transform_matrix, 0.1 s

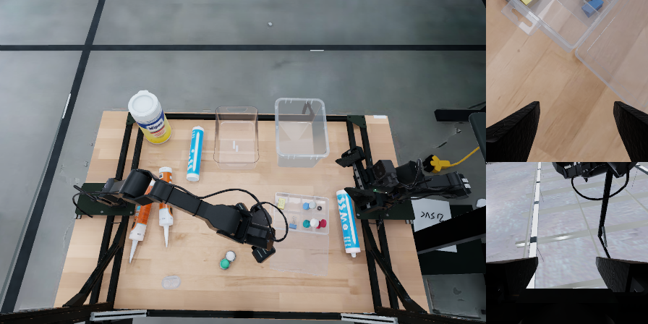R -13 -258 326, -5 85 53, -99 -13 10, 80. L -128 -40 91, 11 -40 -91, -83 -54 14, 55. Camera -289 9 1040, 40 0 -92, 1 -100 0
right matrix: -0.154 -0.987 -0.053 -0.013 0.517 -0.126 0.847 -0.258 -0.842 0.103 0.529 0.326; gripper: 0.080
left matrix: 0.546 -0.831 0.109 -0.128 -0.741 -0.540 -0.400 -0.040 0.391 0.137 -0.910 0.091; gripper: 0.055

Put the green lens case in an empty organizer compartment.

left matrix: 0.604 -0.791 0.098 -0.141 -0.732 -0.599 -0.325 -0.024 0.316 0.125 -0.940 0.087; gripper: 0.056
